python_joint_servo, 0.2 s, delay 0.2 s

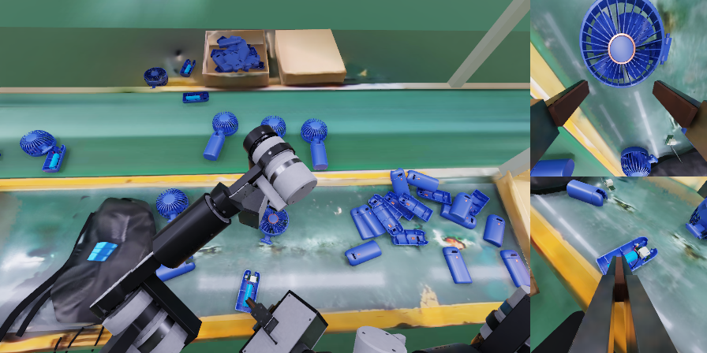R joints 148 -113 -158 -84 22 84 40, 347 179 50, 50 49 -72, 71 -71 1, 0. L joints -137 -102 140 -76 -31 114 54, 559 157 63, 0 0 -100, -93 37 0, 73. Camera 322 163 659, 50 -3 -87, -3 -100 2
right.servo_j([2.591, -1.964, -2.756, -1.468, 0.391, 1.475, 0.701])
right.gripper.move(0.000)
left.servo_j([-2.391, -1.777, 2.439, -1.331, -0.536, 1.989, 0.939])
left.gripper.move(0.073)

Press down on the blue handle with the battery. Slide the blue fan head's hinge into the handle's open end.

right.servo_j([2.513, -1.979, -2.694, -1.424, 0.323, 1.450, 0.606])
left.servo_j([-2.397, -1.749, 2.494, -1.323, -0.582, 1.941, 0.908])
left.gripper.move(0.074)
